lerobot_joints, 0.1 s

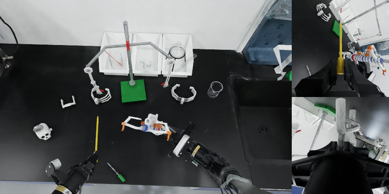R joints 8 114 -46 -50 -58 -1, 413 -93 102, 63 75 -21, -75 52 -41, 8. L joints -25 59 -27 -61 0 -6, 283 166 183, 83 -36 -43, 19 -55 81, 10. Camera 170 -13 839, 47 2 -88, 4 -100 0
{"right_j1.pos": 7.9, "right_j2.pos": 113.6, "right_j3.pos": -46.3, "right_j4.pos": -49.8, "right_j5.pos": -57.7, "right_j6.pos": -0.7, "right_grip.pos": 8, "left_j1.pos": -24.7, "left_j2.pos": 59.0, "left_j3.pos": -26.7, "left_j4.pos": -61.2, "left_j5.pos": -0.2, "left_j6.pos": -5.9, "left_grip.pos": 11}

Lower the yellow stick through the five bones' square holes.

{"right_j1.pos": 6.0, "right_j2.pos": 114.1, "right_j3.pos": -50.2, "right_j4.pos": -54.9, "right_j5.pos": -58.8, "right_j6.pos": -3.6, "right_grip.pos": 0, "left_j1.pos": -21.5, "left_j2.pos": 54.1, "left_j3.pos": -30.9, "left_j4.pos": -60.7, "left_j5.pos": 12.7, "left_j6.pos": -14.9, "left_grip.pos": 0}
